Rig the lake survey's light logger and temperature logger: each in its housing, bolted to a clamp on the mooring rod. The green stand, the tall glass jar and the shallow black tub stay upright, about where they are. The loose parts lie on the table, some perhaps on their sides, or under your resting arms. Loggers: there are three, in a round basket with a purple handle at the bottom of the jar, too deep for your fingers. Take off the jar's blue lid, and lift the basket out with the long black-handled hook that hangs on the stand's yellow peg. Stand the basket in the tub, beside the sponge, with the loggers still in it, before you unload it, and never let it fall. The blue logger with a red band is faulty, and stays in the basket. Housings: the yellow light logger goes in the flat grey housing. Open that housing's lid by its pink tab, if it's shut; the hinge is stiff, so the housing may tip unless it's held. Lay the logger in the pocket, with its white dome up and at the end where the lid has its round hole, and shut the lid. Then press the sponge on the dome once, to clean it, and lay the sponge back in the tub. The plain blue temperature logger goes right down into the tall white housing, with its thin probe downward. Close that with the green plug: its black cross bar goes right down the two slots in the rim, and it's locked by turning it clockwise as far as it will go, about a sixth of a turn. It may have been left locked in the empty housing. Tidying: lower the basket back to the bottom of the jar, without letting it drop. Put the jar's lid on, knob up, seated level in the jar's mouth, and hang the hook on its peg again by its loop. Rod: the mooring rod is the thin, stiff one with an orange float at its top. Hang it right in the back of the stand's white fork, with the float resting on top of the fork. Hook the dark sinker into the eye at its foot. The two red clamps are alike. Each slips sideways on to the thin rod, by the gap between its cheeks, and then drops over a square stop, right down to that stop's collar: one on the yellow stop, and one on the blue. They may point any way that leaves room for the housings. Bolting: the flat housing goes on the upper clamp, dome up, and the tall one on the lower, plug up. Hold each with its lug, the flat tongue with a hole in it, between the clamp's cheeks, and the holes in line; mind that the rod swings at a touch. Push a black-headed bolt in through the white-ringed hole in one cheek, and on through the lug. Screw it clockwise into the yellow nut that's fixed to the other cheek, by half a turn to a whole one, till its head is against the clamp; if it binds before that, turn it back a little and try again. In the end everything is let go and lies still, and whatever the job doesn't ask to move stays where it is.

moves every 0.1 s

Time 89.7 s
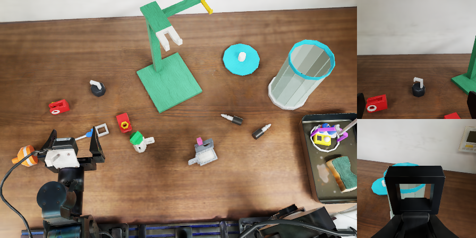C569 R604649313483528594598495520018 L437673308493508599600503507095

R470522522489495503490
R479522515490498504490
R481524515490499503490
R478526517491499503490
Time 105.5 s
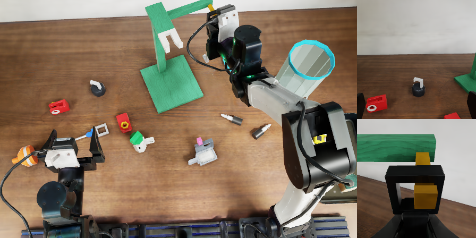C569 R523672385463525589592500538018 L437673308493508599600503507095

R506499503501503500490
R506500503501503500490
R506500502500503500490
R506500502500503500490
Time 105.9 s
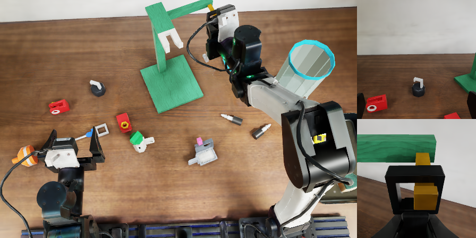C569 R523672385463525590592500538018 L437673308493508599600503507095

R505500502
R505500501
R504500501
R504500501
R503500501
R503500501
R502500501
R502500500
hold
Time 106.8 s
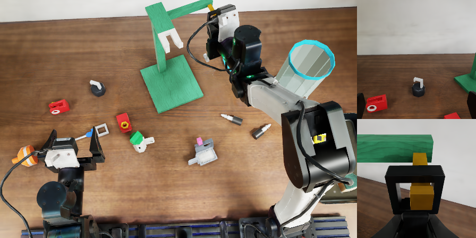C569 R524672385464525590593500537018 L437673308493508599600503507095

hold
hold
hold
R500500500500500500534
R500500500500500500534
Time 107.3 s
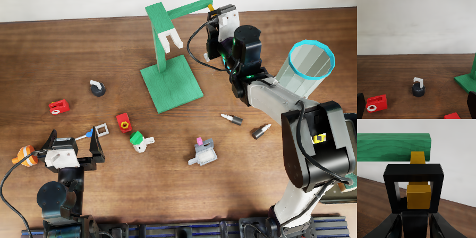C569 R524673385465525590593500536038 L437673308493508599600503507095

R499499499500500500524
R498494499
R498493499
R499493499
R498493499
R498493498
R498493499
R499493499
R499493499
R499494499
R499494499
R500494499
R500494499
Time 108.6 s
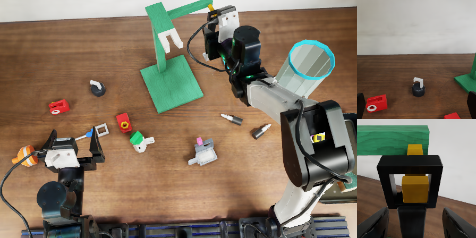C569 R525674385466526590593500536050 L437673308493508599600503507095

R500495499
R500497500
hold
hold
hold
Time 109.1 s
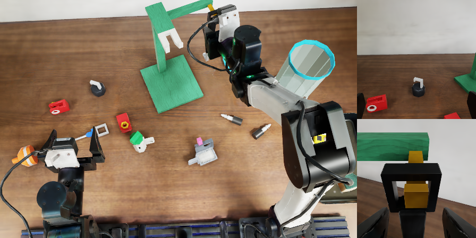C569 R525673385465525590593499536050 L437673308493508599600503507095

R501499496 L509492497498505500460
R502498493 L518484494495510500460
R505497485 L529477491495516501460
R508498479 L539474490496522501478
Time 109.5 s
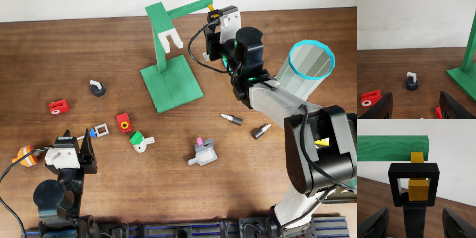C569 R525671382465525590593499536050 L441671306501515599600502499040

R509498478 L545487489494525502490
R509498480 L546495488494526502500
R507500488 L546503487494527503500
R505503494 L544508486494526503500
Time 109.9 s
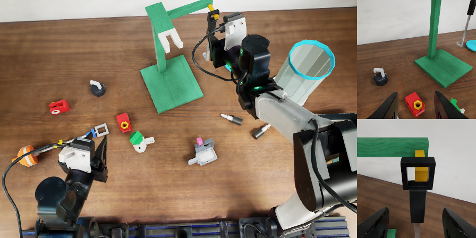C569 R527669376465524590593500536050 L454672302525525594596501473035

R503506498 L543513485494527503500
R503507499 L541516484495526503500
R503506500 L530512488497519503500
R503506500 L530520488495520503500
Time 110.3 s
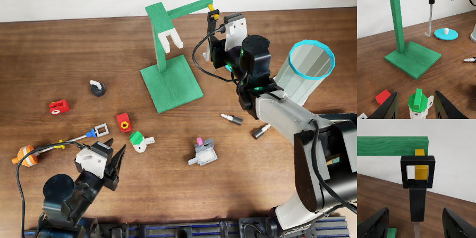C569 R527669376465524590593500536050 L464675298545529584588502452035

R502505500 L531530488493521504500
R501504500 L526528490494518504500
R501503500 L527528489495519504500
R501503500 L530529489496521504500
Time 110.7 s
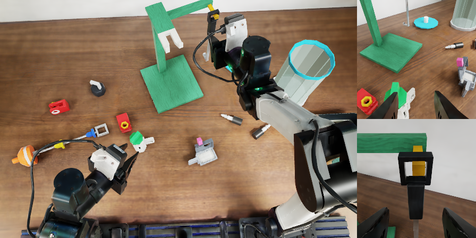C569 R528670376465525590593500536050 L472682296558535574578501438035

R500503500 L526529489496518504500
L526533488495519504500
L529532489496520504500
L526532489495519504500
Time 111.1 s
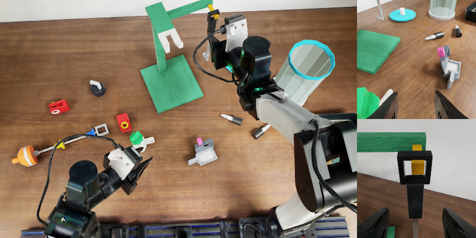C569 R528670376465525590593500536050 L480690295569539561566501425035

L526536488495519505500
L528535490497520504500
L527536488496519505500
L525539487495518505500
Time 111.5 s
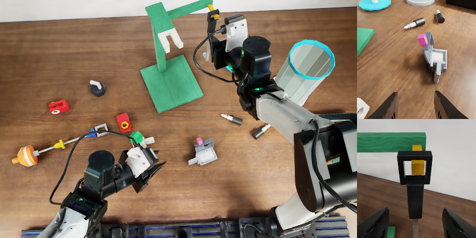C569 R528670376465525590593500536050 L489699295577544547552501415035

L523532489497517504500
L520529490497515504500
L518521491498514503500
L514508495501510501500
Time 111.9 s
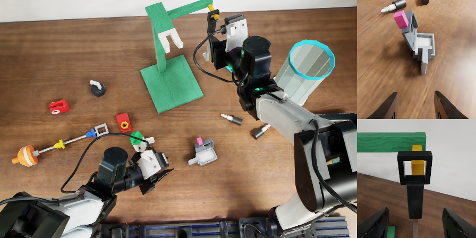C569 R528670376465525590593500536050 L493709292579550535542498409035

L514502499502507499500
L514499502503505499500
L514502502501504499500
L512502503501503499500
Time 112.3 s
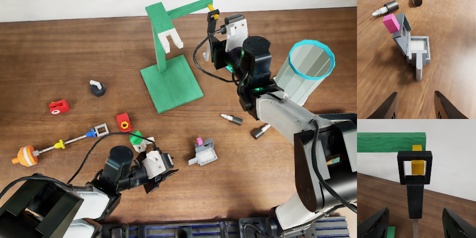C569 R528670376465525590593500536050 L497710293581548533537500407035

L511503504
L510503504
L510503505
L508501504
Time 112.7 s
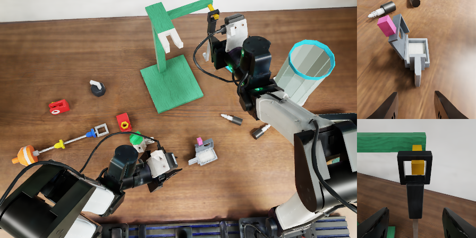C569 R528670376465525590593500536050 L499712293582548532536500407035

L505500503
L504499503
L503499503
L503499502
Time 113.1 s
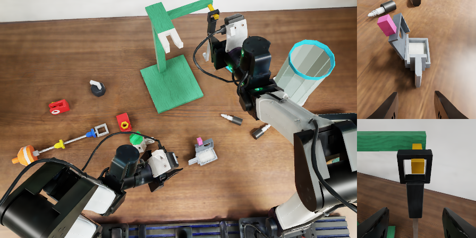C569 R528670376465525590593500536050 L500712293582548532537499407035

L503498502
L503499502
L502499501
hold
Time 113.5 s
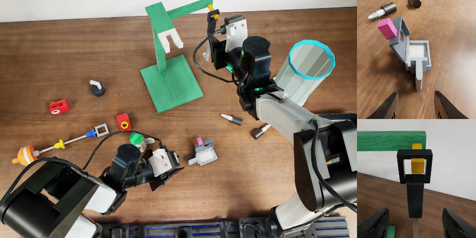C569 R528670376465525590593500536050 L500711294582548532536500407035

hold
hold
L504511498498500502500
L508520496496500504500
L508526495494500505500
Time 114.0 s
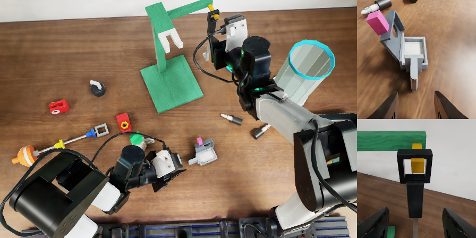C569 R528670376465525590593500536050 L502715293581550530535499406035

L504517498495499503500
L505506504499498500500
L508498507503499498500
L510498507503499498500
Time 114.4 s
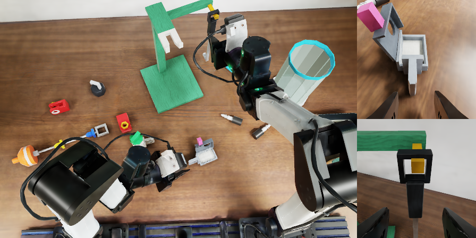C569 R528670376465525590593500536050 L505717294581550530536499407035

L507500505
L506501504501499500500
L506501504
L506503504501499499500
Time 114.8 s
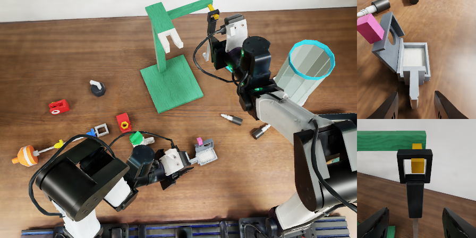C569 R528670376465525590593500536050 L508717295582548531536500407035

L506503504
L504504503
L502502501
hold
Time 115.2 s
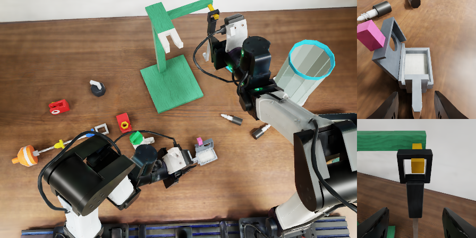C569 R528670376465525590593500536050 L509717297582547532536500407035

L499502499
L499502499
L499502499
L499502499
L499502499
L499502499
hold
L499501500500500500465
L499501500500500500465
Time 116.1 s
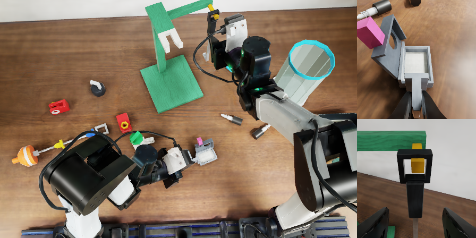C569 R528670376465525590593500536050 L509717296582548532537500407010

L499500500500500500488
L499500500500500500492
L500500500500500500492
L500500500500500500492
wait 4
R511503491497501498500
R522507482495502495500
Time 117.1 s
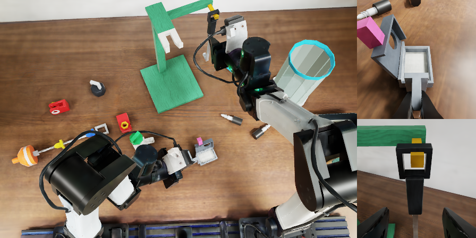C569 R529674375466529589593500536050 L509717297582548532537500407009

R531507474494502493500
R534492472497502493500
R531485472499501493500
R530487472499501493500
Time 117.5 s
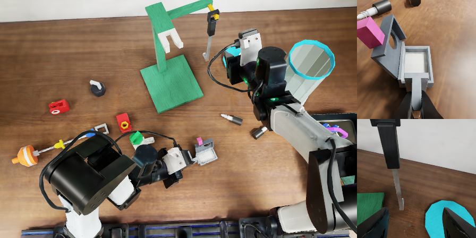C569 R540678365472541587595497532050 L509717297582548532537500407009

R530491471497501492500
R530493470496501492500
R530491470497502493500
R530491470498502494500
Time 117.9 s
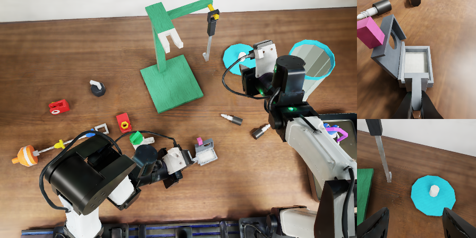C569 R551680355478551583595493529050 L509717297582548532537500407009

R530493470497502494500
R530494470496502494500
R530494470496503495500
R529494471496503495500
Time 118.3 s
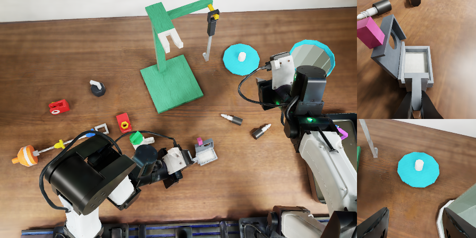C569 R562682344486560579597492524050 L509717297582548532537500407009

R529495470496503495500
R529496470495504496500
R529497471495504496500
R529498472495505497500
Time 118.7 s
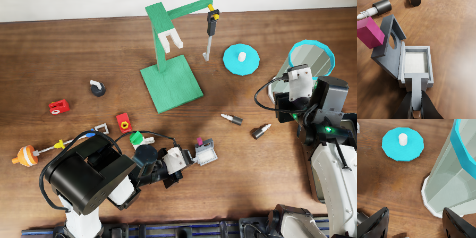C569 R573684334493569572598491517050 L509717297582548532537500407009

R529499472495505497500
R529499472496506498500
R529500472496506498500
R529503472495507499500
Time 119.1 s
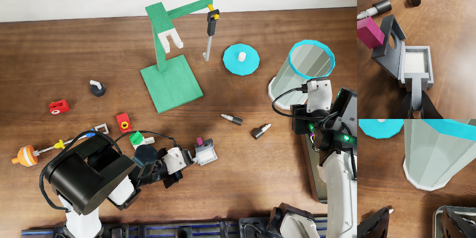C569 R584686324501575566599492507050 L509717297582548532537500407009

R528505473494507500500
R528506474495507500500
R529507475495508501500
R529509475495508501500
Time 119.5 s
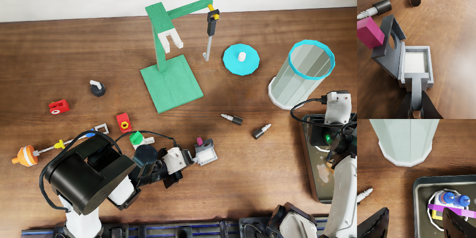C569 R595690314508580559600494495050 L509717297582548532537500407009

R528513476495508502500
R527517477494507503500
R526520477494507505500
R524520480495506505500
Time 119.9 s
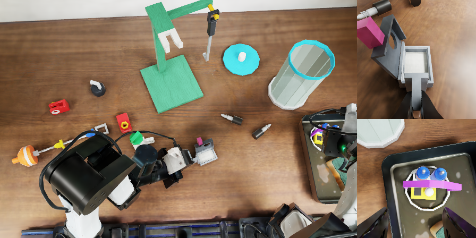C569 R606696306512585552598497482050 L509717297582548532537500407009

R520517484496505504500
R516514488498503503500
R514510492499502502500
R508506495
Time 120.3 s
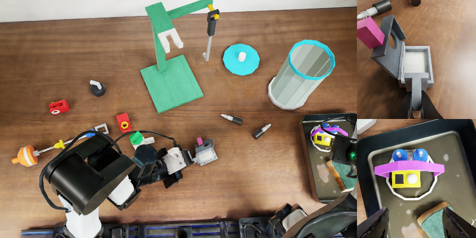C569 R612701301511588547597500476050 L509717297582548532537500407009

R503506501
R501505505
R499508505
R497508504
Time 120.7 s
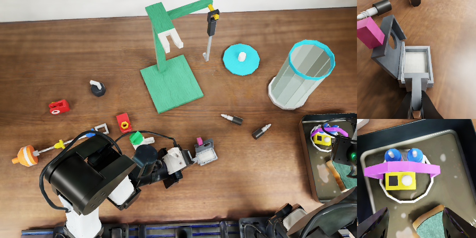C569 R614704302512587547597500476050 L509717297582548532537500407009

R497507505
R496507505
R496507506
R496505504
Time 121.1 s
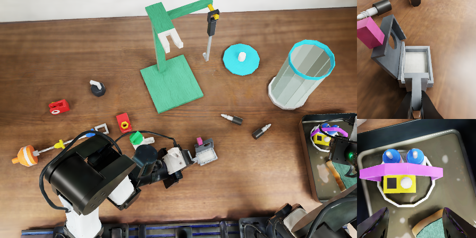C569 R614706303512587548597500477050 L509717297582548532537500407009

R496502503
R497500503
R497499503
R497499502
R497499502
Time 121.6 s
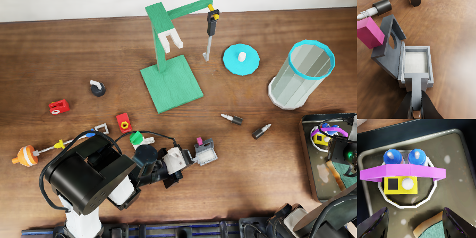C569 R613707304511587548597500477050 L509717297582548532537500407009

R498499501
R498499501
hold
hold
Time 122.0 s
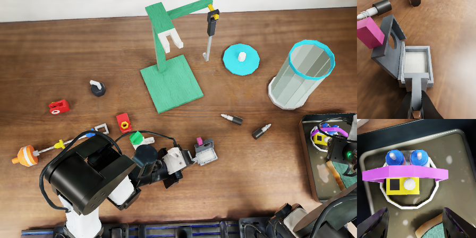C569 R613707304511587548597501477050 L509717297582548532537500407009

hold
hold
R497505502499499501500
R494510504
R493515506
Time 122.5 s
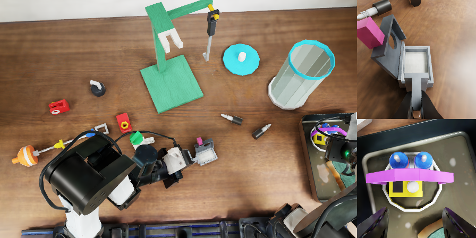C569 R612708305510587549598501478050 L509717297582548532537500407009

R494518507498500502500
R498519506497500502500
R502518506
R503517505
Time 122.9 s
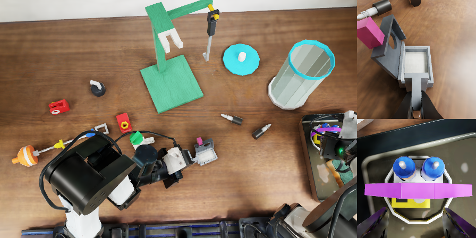C569 R611713308509587548598502480050 L509717297582548532537500407009

R502516505
R501513503
R502512502
R503511503499502500500
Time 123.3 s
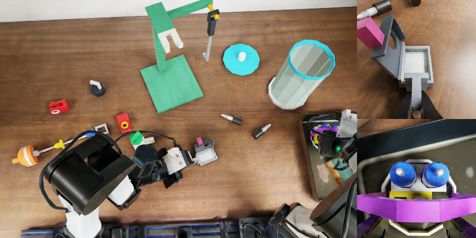C569 R611716310509587548598502480050 L509717297582548532537500407009

R503510502
R503509502499501499500
R504509503
R504509503
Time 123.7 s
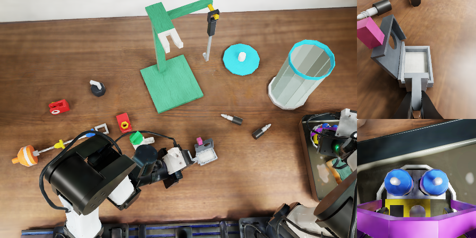C569 R612717312510586549598501479050 L509717297582548532537500407009

R502508501
R502504501
R503503501
R503503500
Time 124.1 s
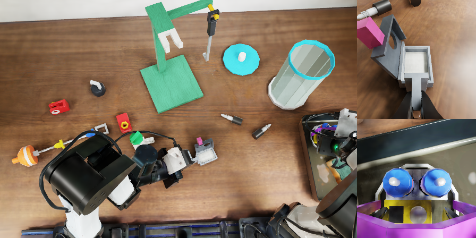C569 R612718312510587549598501479050 L509717297582548532537500407009

R503503500
R503502500
R503502501
R502501500
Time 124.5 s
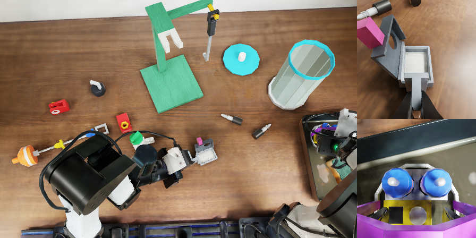C569 R612719312510587549598501479050 L509717297582548532537500407009

R502501500
hold
hold
hold
R501501500500500500460
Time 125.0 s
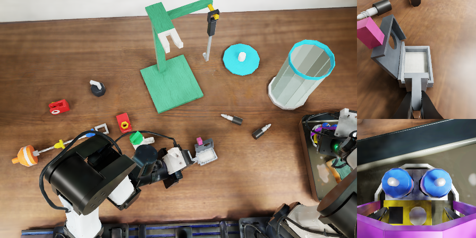C569 R612719313509587549598501479040 L509717297582548532537500407009

R501501500500500500460
R502501498499501499471
R499502497499500500485
R499502497499500500486
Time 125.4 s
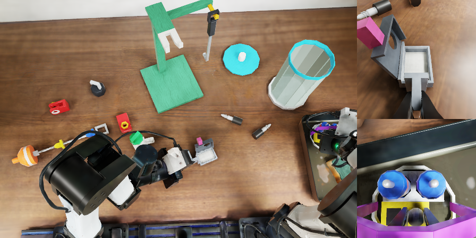C569 R613718313510586550598501479015 L509717297582548532537500407009

R499502497499500500486
R499502497
R499502497
R499502497
R499502497
R499502497
R499502497
R499502497
R499502498
R498502498
R498502498
R499502498
R499502498
R499502498
R499502497
R504494501501501499490
R509487504502501497490
R508485505503501497490
R510483506503501496490
R509481506504501496490
R509480507504500496490
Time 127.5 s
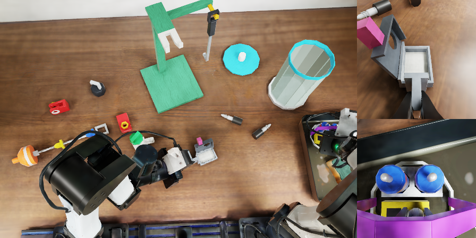C569 R613718312511587547598499478015 L509717297582548532537500407009

R508479508505500497490
R508477509506500497490
R510473509507500497490
R512469508508500496490
